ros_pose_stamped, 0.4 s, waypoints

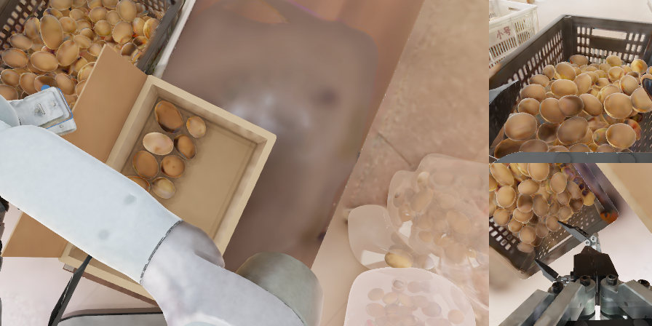R 492 116 248, 3 13 -99, -91 -41 -8, 0. L 543 207 103, 95 -16 -27, -16 -99 0, 101. Camera 437 -155 1000, 2 -12 -99, 0 -99 12
right_pose: {position: {x: 0.4925, y: 0.1160, z: 0.2481}, orientation: {x: -0.839, y: 0.540, z: 0.021, w: 0.064}}
right_gripper: {position: 0.0000}
left_pose: {position: {x: 0.5428, y: 0.2073, z: 0.1027}, orientation: {x: 0.795, y: -0.065, z: 0.600, w: 0.051}}
left_gripper: {position: 0.1014}

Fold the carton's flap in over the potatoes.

right_pose: {position: {x: 0.4882, y: 0.1118, z: 0.2402}, orientation: {x: -0.840, y: 0.539, z: 0.022, w: 0.063}}
